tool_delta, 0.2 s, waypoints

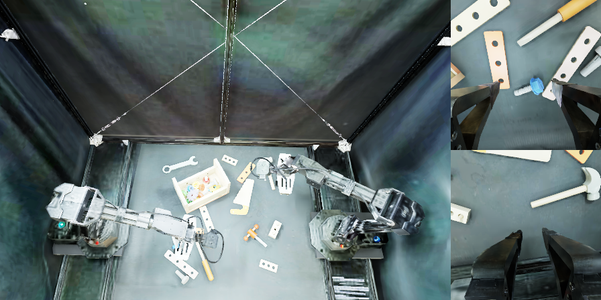R 253 1060 402, -11 99 9, 8 -8 99, 22. L -102 1126 183, 1 100 1, -15 1 -99, 57. Camera 1227, 4 89 45, 100 -4 0

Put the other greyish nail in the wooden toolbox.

R500500500500500500501 L483540513499498524499
